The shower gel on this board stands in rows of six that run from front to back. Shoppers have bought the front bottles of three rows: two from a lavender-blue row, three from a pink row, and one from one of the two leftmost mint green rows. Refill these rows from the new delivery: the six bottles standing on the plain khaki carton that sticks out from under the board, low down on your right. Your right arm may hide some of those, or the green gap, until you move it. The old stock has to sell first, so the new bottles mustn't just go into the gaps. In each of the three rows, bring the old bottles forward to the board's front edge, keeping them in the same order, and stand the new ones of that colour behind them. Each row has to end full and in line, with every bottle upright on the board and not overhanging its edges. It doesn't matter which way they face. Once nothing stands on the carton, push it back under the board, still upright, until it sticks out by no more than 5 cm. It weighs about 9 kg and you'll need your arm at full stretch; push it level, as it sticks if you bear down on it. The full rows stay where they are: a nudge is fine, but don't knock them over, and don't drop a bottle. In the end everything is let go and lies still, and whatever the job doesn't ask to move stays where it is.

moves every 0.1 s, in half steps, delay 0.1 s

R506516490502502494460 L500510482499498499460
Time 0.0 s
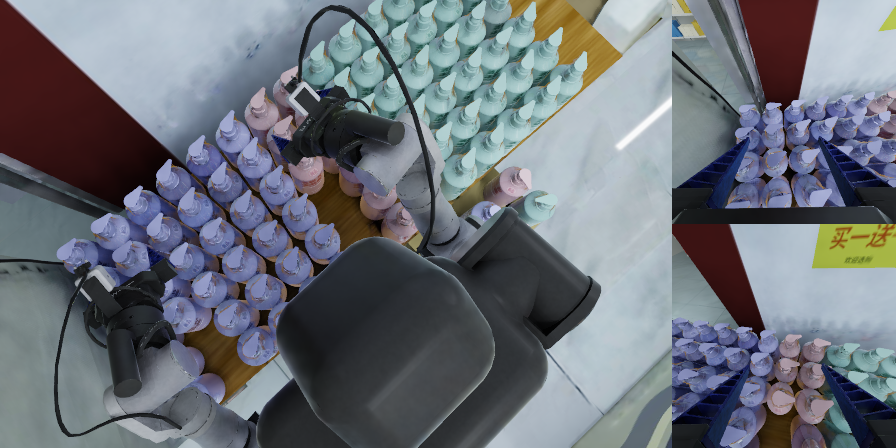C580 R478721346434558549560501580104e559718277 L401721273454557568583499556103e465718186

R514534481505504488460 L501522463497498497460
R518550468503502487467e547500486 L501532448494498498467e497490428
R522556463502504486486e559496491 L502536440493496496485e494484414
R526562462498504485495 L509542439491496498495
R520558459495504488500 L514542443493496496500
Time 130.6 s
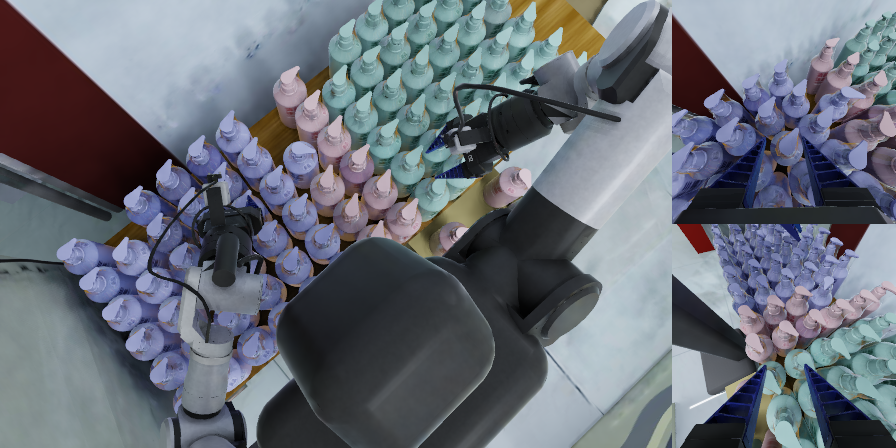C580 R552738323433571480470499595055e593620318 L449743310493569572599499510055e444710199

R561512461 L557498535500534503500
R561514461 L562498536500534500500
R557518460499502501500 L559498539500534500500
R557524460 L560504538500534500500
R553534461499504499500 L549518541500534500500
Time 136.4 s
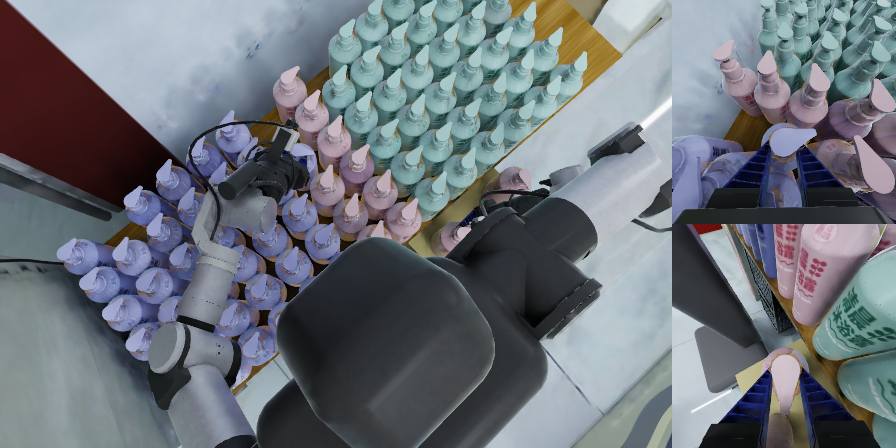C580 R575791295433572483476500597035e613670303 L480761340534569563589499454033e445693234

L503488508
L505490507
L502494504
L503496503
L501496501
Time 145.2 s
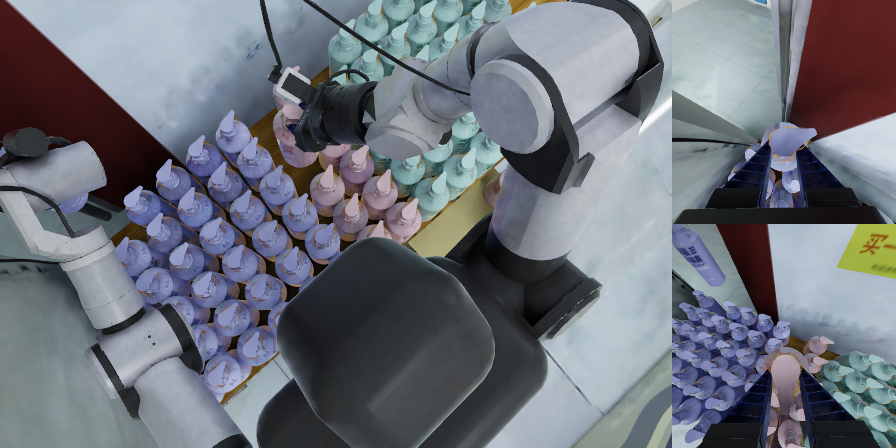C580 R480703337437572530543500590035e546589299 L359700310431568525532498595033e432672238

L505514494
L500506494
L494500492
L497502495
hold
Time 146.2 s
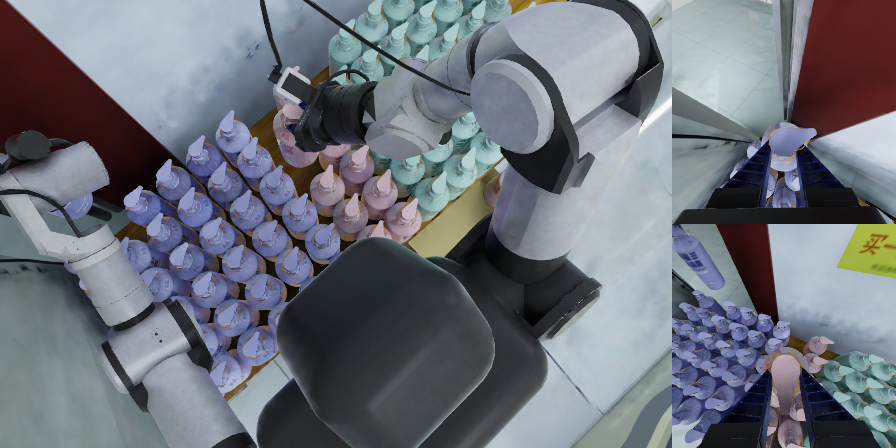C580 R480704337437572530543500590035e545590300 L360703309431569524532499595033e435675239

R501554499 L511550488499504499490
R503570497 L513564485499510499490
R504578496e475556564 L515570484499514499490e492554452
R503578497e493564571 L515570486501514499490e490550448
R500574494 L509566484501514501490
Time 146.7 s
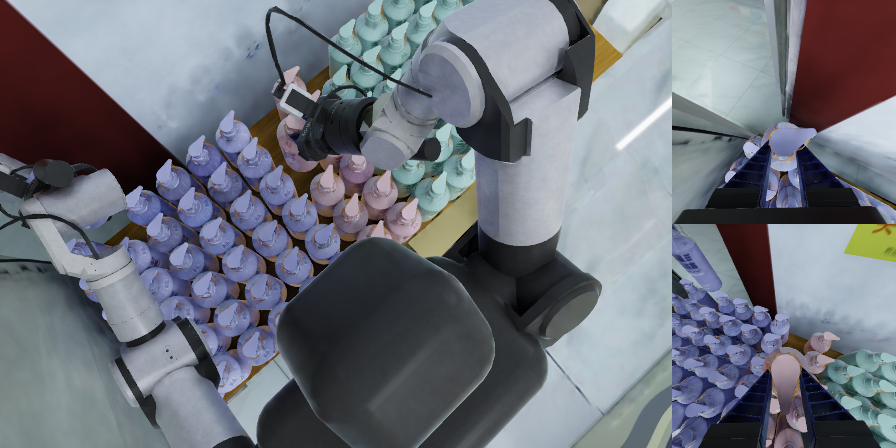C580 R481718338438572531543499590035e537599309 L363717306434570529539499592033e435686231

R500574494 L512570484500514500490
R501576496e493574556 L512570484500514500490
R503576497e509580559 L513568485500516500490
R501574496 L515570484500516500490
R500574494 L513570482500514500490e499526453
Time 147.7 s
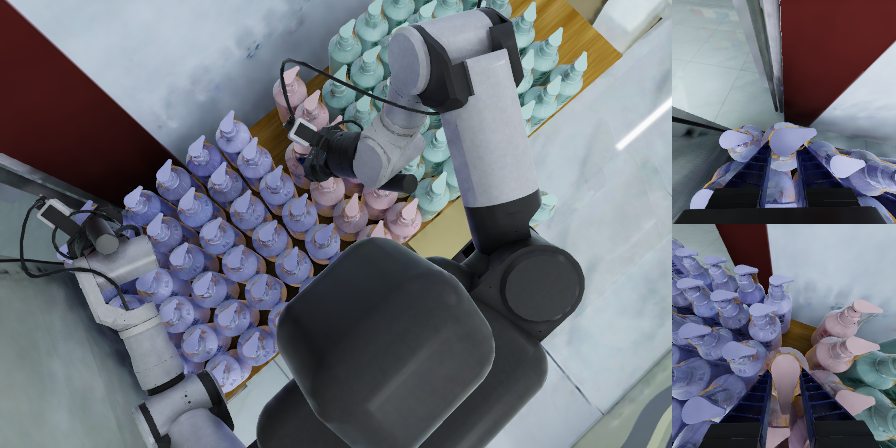C580 R481752338438572531543499590035e535634330 L369749299442569544560500580033e437702211

R505540488e524550516 L506544490
R502528489e534542516 L505534491501502499490
R500516494 L502524494
R500512492 L501522493
R501510493 L502520494
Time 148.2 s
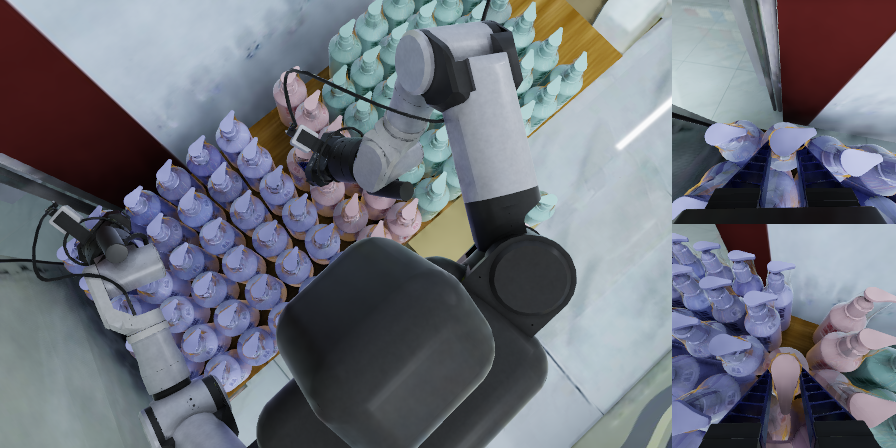C580 R481759337438572531543499590035e539642332 L370757298443569545562499579033e439704209

R500508492e519518506 L504518496
R497506492e523518507 L503516497e493496496
R498506493 L500512497e490494496
R500508492 L497510497
R500512492 L499510501
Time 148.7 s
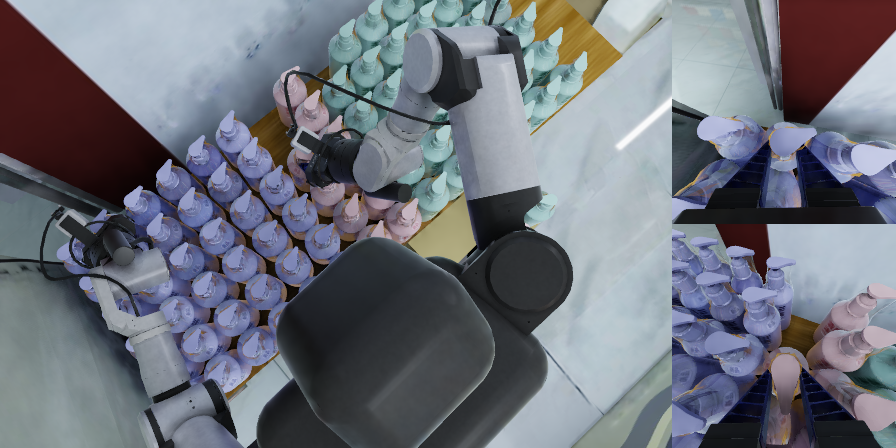C580 R481760337438572531543499590035e541645333 L370761297444569545562499579033e438704208

R500512492 L500510500
R497506492e514514505 L500506500
R498502493e516510503
R498500493
R500502492
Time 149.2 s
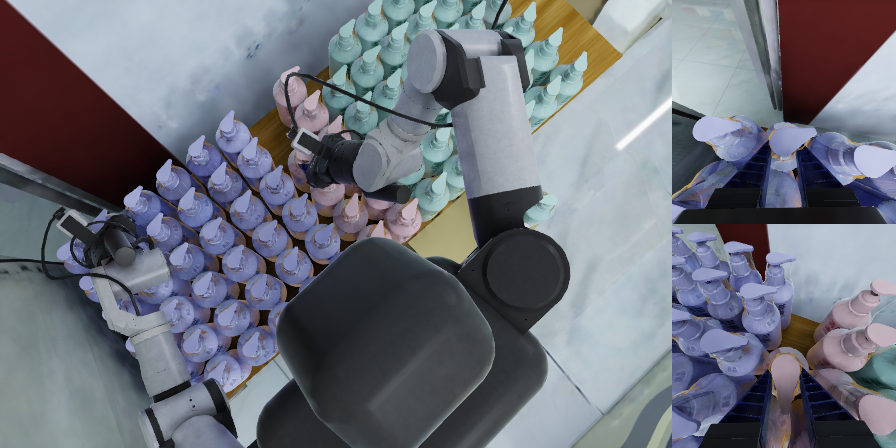C580 R482762337438572531543499590035e543647334 L370762297443569545562499579033e438704208

R498502493
R498500493
R500500494
R501500496
hold
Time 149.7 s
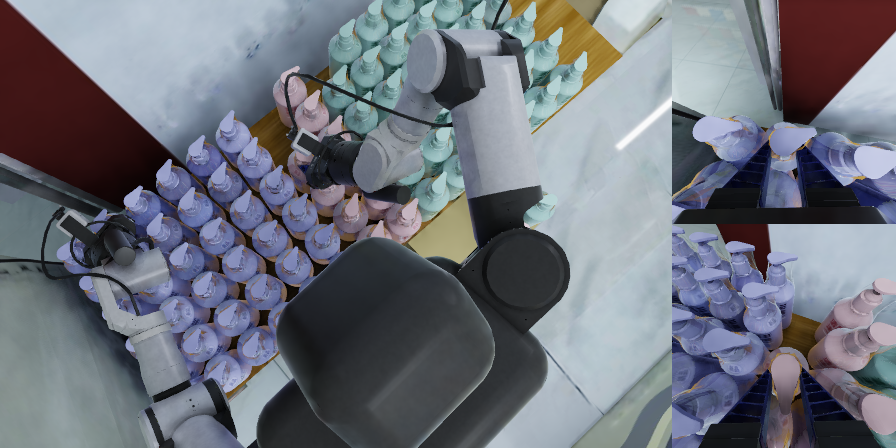C580 R481762336437572530543499590035e543647334 L370762297443569545562499579033e438704209

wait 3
R500502500
hold
R499502501500502500516 L501502499499500499518
R499502501500502500516 L501502499499500499518
R500502500500500500514 L501502499500500500515
R505506497 L501504496
R505506497
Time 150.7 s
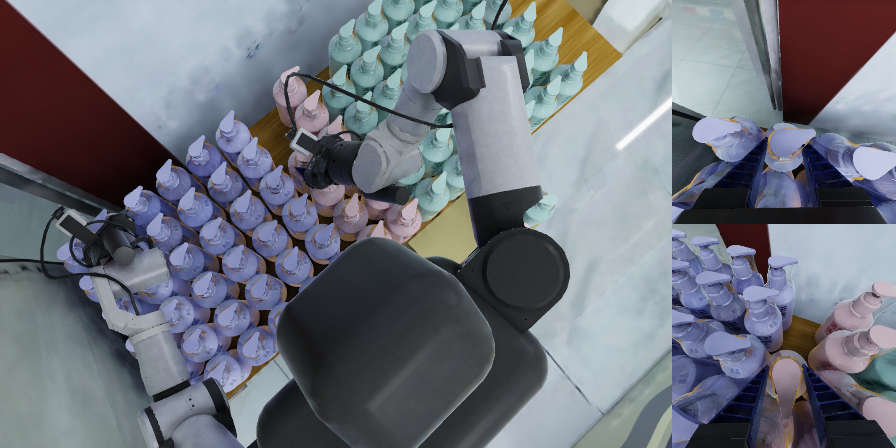C580 R481761336437571531543500590050e543647334 L370762297444569545562499579049e438704209

R505506497
R504504498
R518484492 L514484491
R532464485 L527468479
R547442477e564458506 L530440476
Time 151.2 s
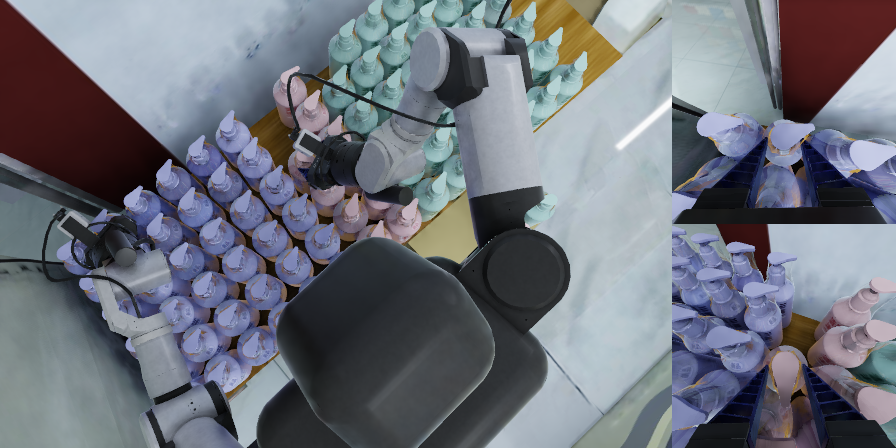C580 R484760335438572530543500590050e546645334 L372760296444570545562499579049e439705207

R556430473501498501500e584450502 L530420476
R554432481499492504500 L528436477
R548440494500484506500 L528466474502502504500
R548446506502484504500 L528484469
R528468501500492503500 L516490482
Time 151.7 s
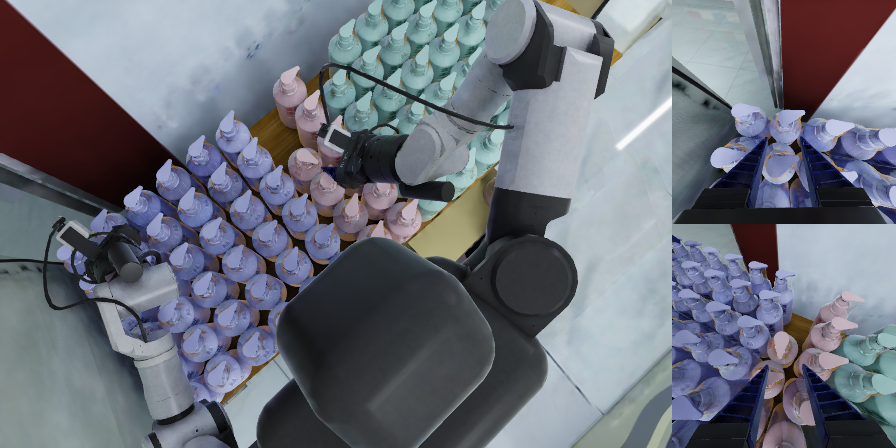C580 R497744332433570526536500593050e568634332 L380747289443569545562500579049e440708198

R527468508502488504506 L520494478503502503500
R540458512502478507506 L530496463
R542464519503484505500 L532500464
R544468520502484504500 L536496462503502503500
R549464517500480506500 L543496452503502505500
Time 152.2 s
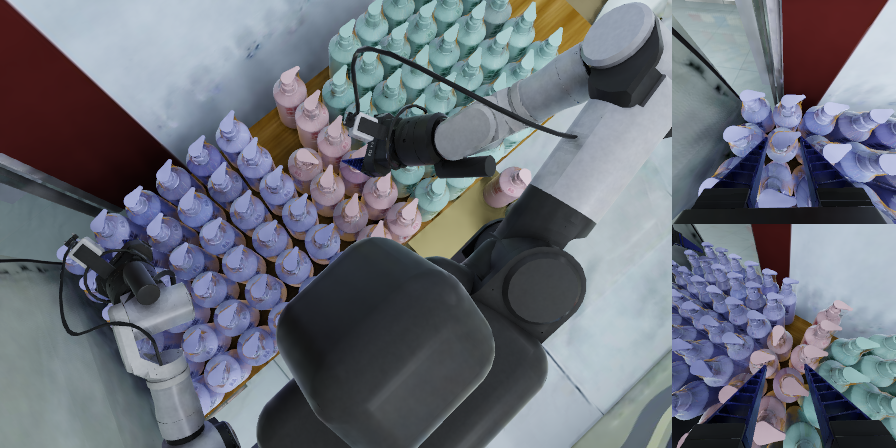C580 R507735334428568515521500598055e593630322 L386745281442567547563499578049e444710188

R561468522502484507500 L548498446502502504500
R562470518503486505500 L549496448503504503500
R564478512503492503500 L548496446503504503500
R566484510501496501500 L548498446503502503500
R571494501500498497500 L549496448504502504500
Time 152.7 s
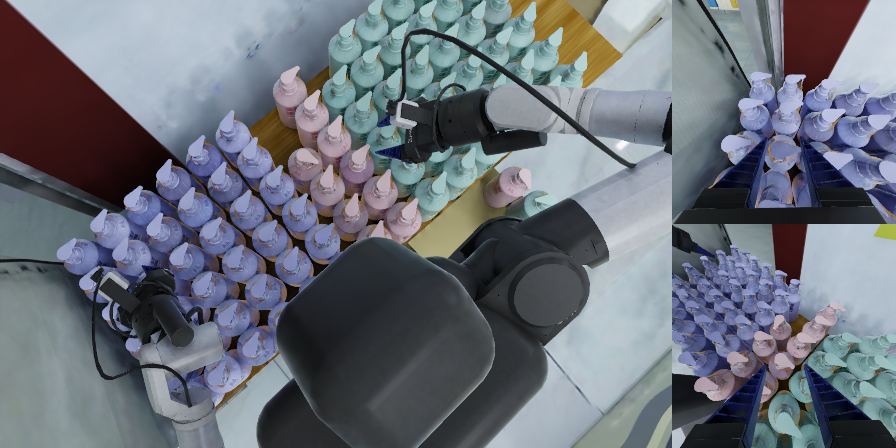C580 R523729336424565505507500600055e617639300 L398744267441564550564500577049e452712172

R572496500 L551496446
R572500494500504497500 L551498446502502504500
R570504493500506497500 L549496448502504504500
R569508489501508496500 L551500446503504503500
R570510487500510494500 L548498446
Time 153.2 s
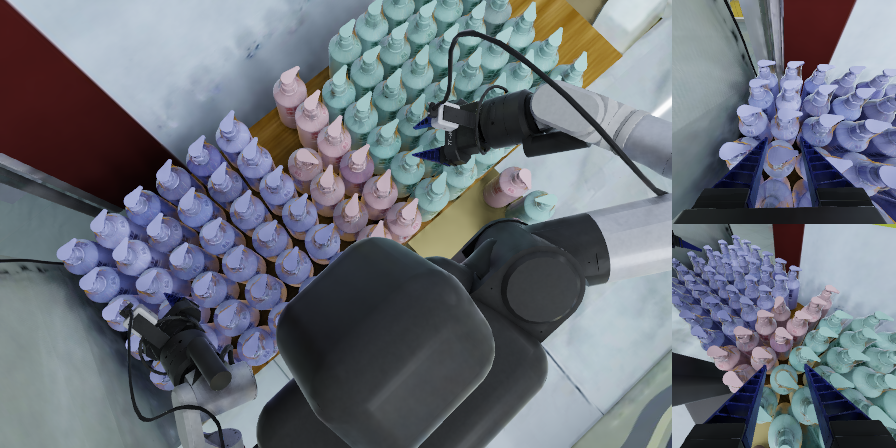C580 R540729334426567506508500600055e624642286 L409743255440560552566500575049e463709156

R568514483500510494500 L532502467
R569516486500510494500 L512500492
R568518483498512496500
R568518483500514497500
R567522482498516496500
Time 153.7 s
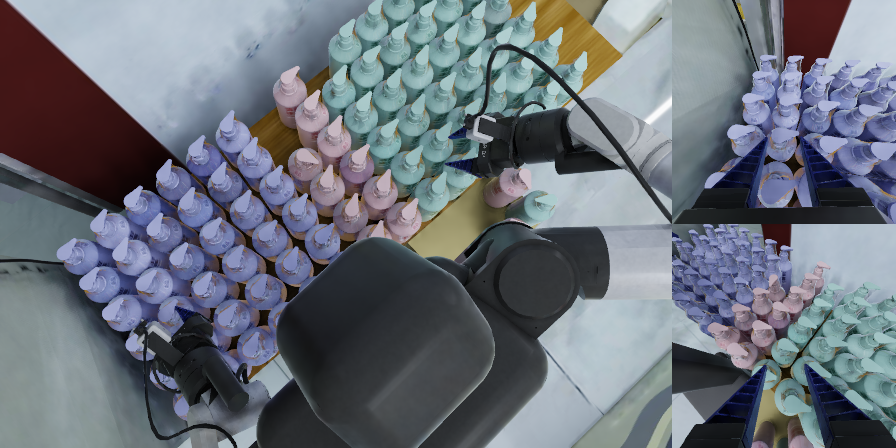C580 R559733330430570513518499598055e626642271 L415743248440559553566500575049e470705148

R567524482498516496500
R565524481500516497500
R564526479499518499500
R563530481500518500500
R563532481500518500500
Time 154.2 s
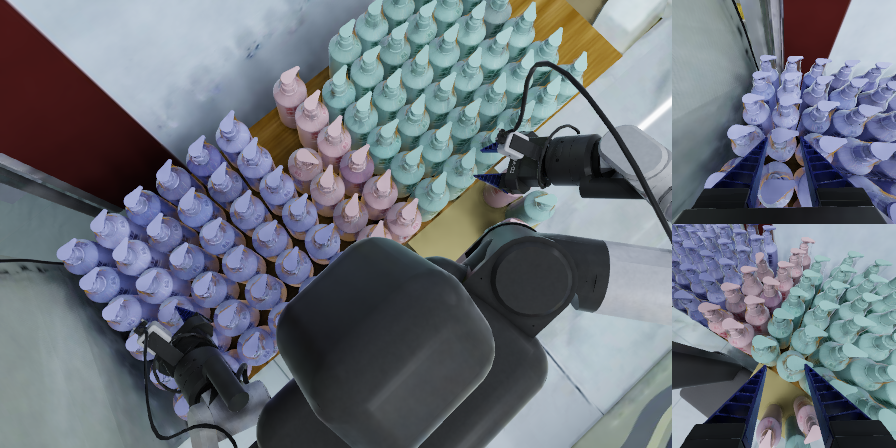C580 R576739325434572523532499595055e627644259 L415743248440559553566500575049e470705148

R558534482500518503500e495522466
R557536484502520504500
R557540484502522504500
R554542484500520506500
R553542486503520505500
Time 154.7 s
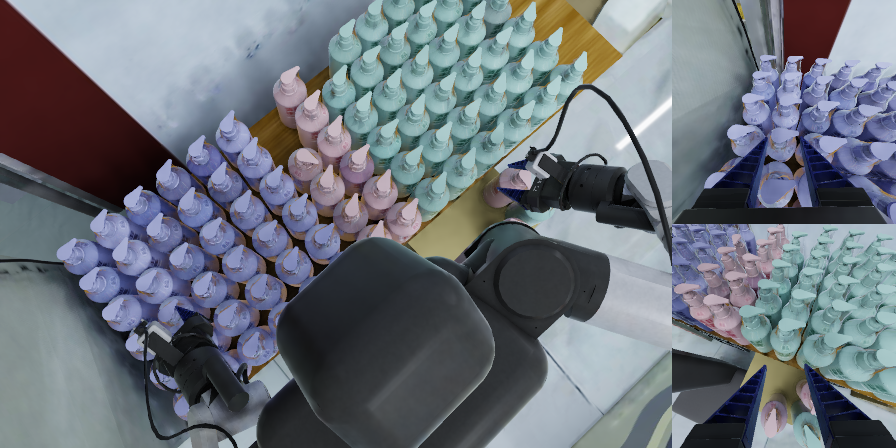C580 R591749321438570534548500588055e625651249 L415743248440559553566500575049e470705148

R554544487503522505500
R553544486502524504500
R554544487503522503500
R554544484501522501500
R554544484499522501500
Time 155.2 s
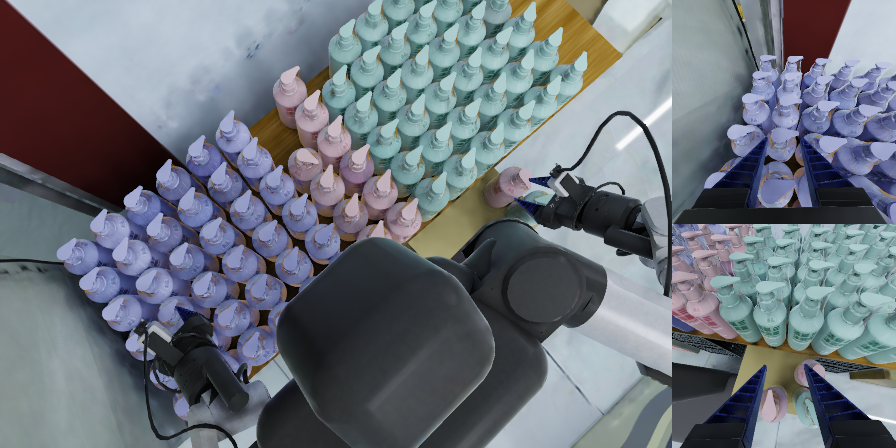C580 R606760317443567548564499577055e621663242 L415743248440559553566500575049e470705148

R554542484500522500500
R554542484500522500500
R554542484499522499500e493526505
R554540484499522499500e496524510
R554540481496518499500
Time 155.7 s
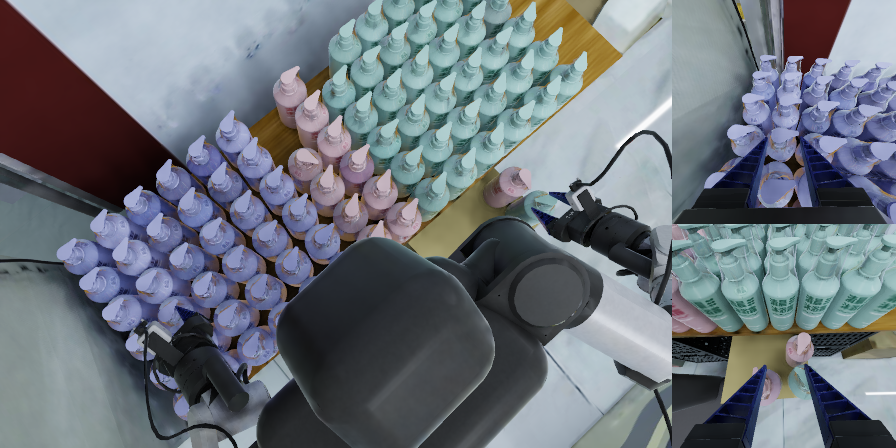C580 R621770312454568558578499563055e619671241 L415743248440559553566500575049e470705148

R546534485496516499500
R535526491497514497500
R526520491499510499500
R522516493499508499500
R518514495499508499500
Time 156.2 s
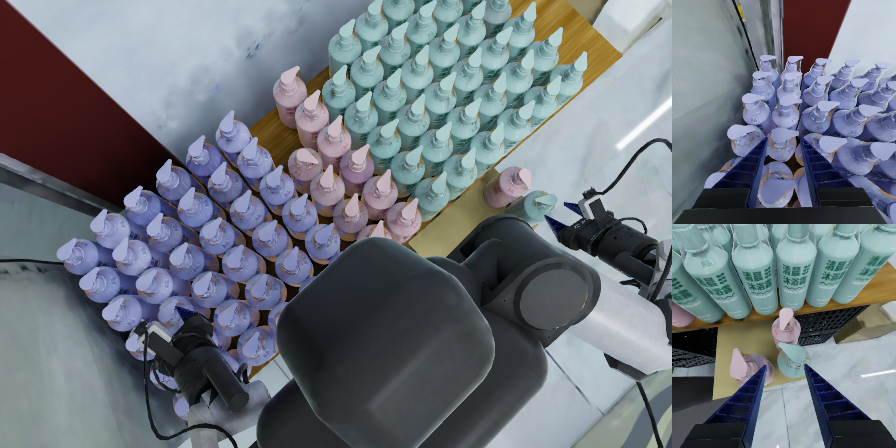C580 R631777309463571560585500553055e618676243 L415743248440559553566500575049e470705148

R515510498499506499500
R513508498
R508508500500504500500
R507506501
R507506501500504500500
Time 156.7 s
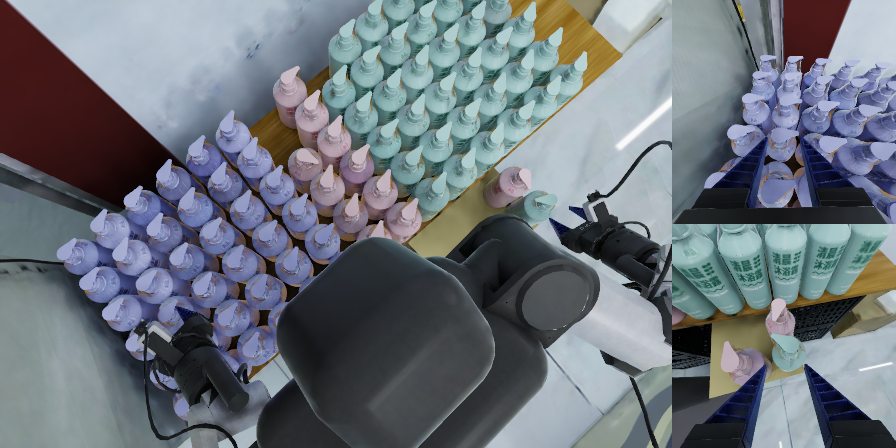C580 R635780308466572561587500549055e617678244 L415743248440559553566500575049e470705148

R508506500
R506506500500504500500
R503502500
R500500503
hold
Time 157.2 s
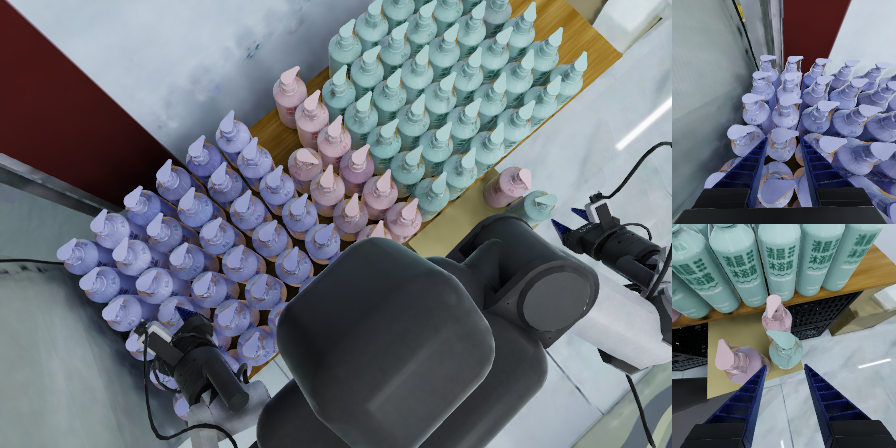C580 R636781307467572561588500547055e617679245 L415743248440559553566500575049e470705148

hold
R494516516
R490530529
R485538535
R488536532
R489528525
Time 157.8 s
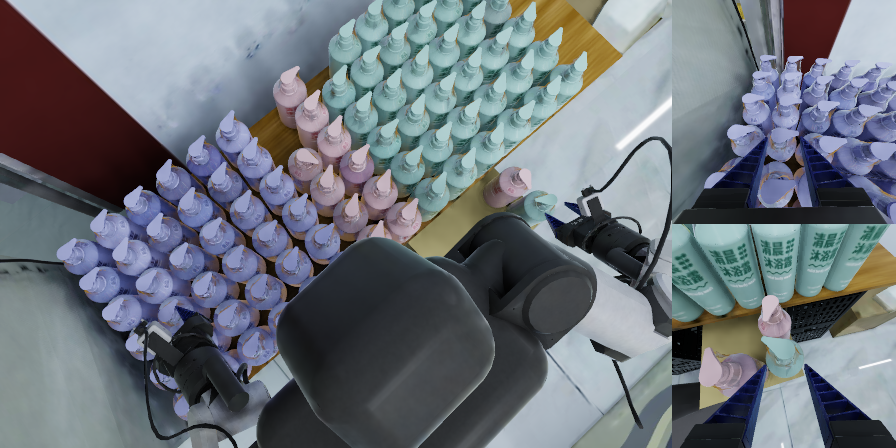C580 R634786312468572562589500546055e616684250 L415743248440559553566500575049e470705148

R490522520
R491520516
R491518516
R495516512
R495512509
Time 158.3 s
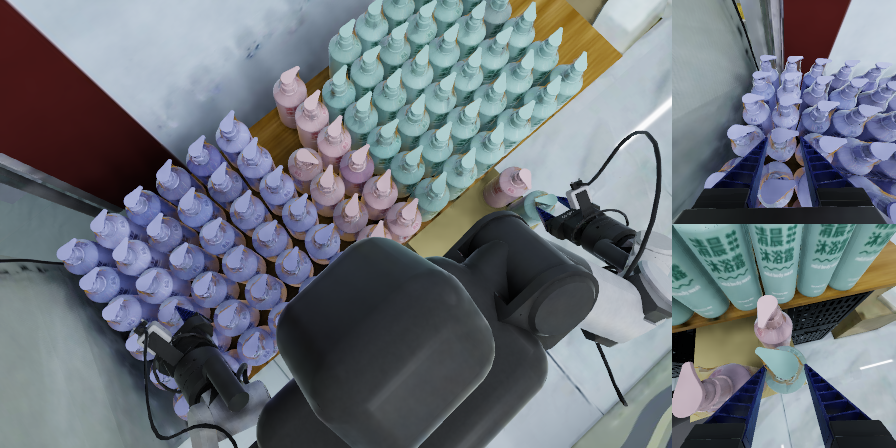C580 R632792317468572562589500546055e614688255 L415743248440559553566500575049e470705148

R496506504
R497502503500498500460
R501502501500498500460
R499500501500500500460
R499500501500500500468
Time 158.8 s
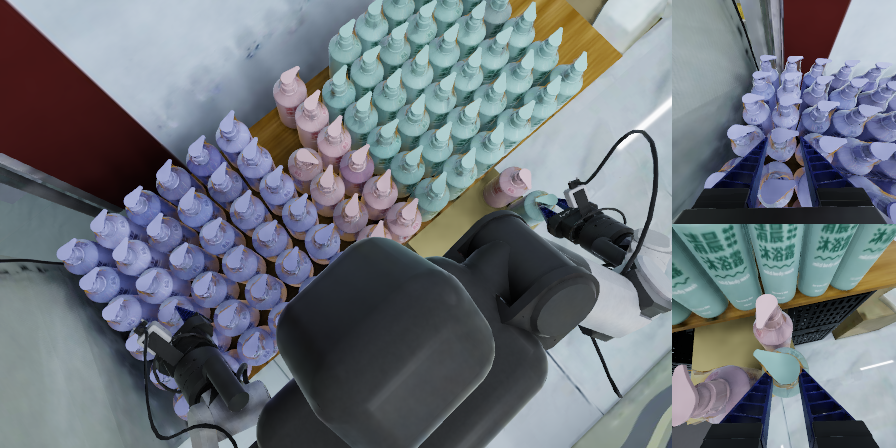C580 R632793318467572562588500547033e613690257 L415743248440559553566500575049e470705148

R499500501500500500468
R500500500500500500468
R500490500
R500480500
R500482500
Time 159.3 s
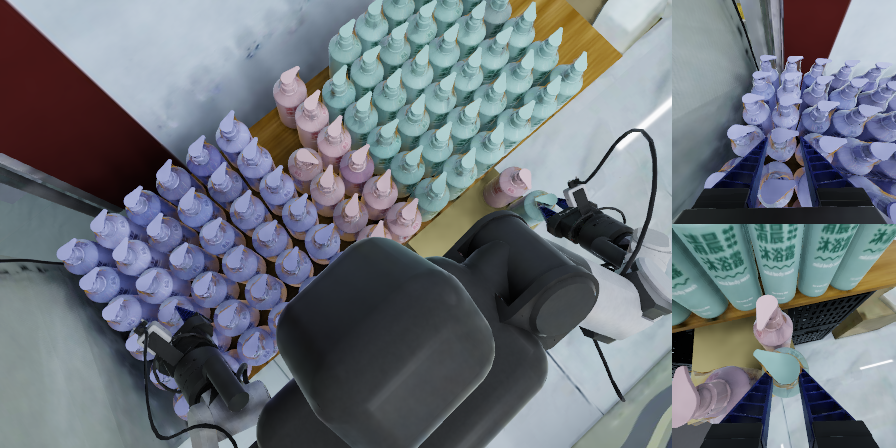C580 R631793318467572561588500547033e614689256 L415743248440559553566500575049e470705148

R500492503
R500496503
hold
R500498503
R500498503
R499496504
R499496504
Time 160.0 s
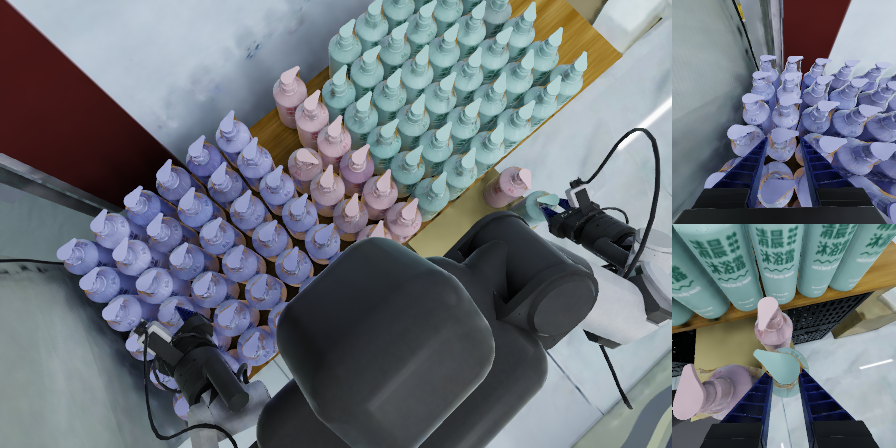C580 R632791317467572561588500547033e614687254 L415743248440559553566500575049e470705148

hold
hold
hold
hold
R500488500500496500490
R500476500500494500490
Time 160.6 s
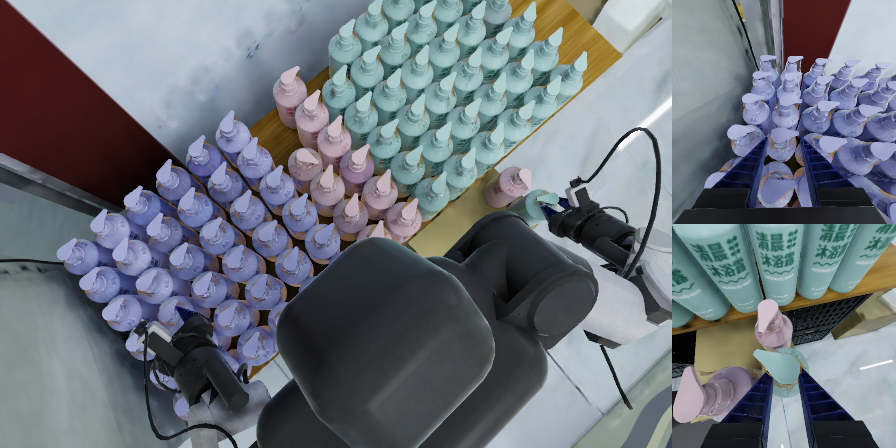C580 R631790318467572561588500547033e615686254 L415743248440559553566500575049e470705148

R500446500500488500490
R499422499500482500490
R501398499500476497490
R499386499500474500490
R497380500500476500490
